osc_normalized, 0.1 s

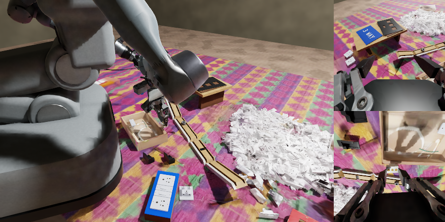R 261 20 87, 19 5 -98, -26 97 0, 33. L 303 343 218, 78 -20 -60, -26 -96 -3, 101. Camera -5 -793 663, 28 81 -51, 95 -32 0

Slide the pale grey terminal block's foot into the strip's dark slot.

[0.069, -0.069, -0.002, -0.004, 0.001, -0.048, 1.00, 0.000, 0.000, 0.000, 0.000, 0.000, 0.000, -1.00]
